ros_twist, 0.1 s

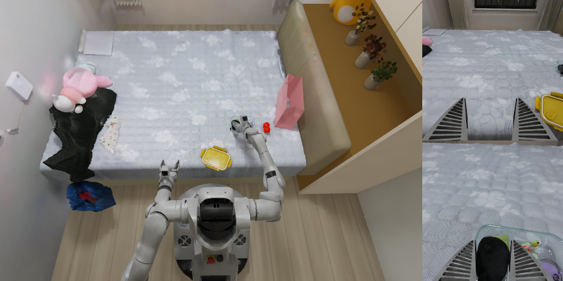R 736 -200 83, 73 15 -66, 20 -98 0, 59. L 361 259 210, 87 0 -50, 1 -100 1, 86. Camera -153 39 1501, 46 -2 -89, -2 -100 2

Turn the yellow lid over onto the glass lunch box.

right_twist: {linear: {x: -0.026, y: -0.005, z: 0.128}, angular: {x: 0.00, y: 0.00, z: 0.00}}
right_gripper: {position: 0.058}
left_twist: {linear: {x: 0.000, y: 0.000, z: 0.000}, angular: {x: 0.00, y: 0.00, z: 0.00}}
left_gripper: {position: 0.087}
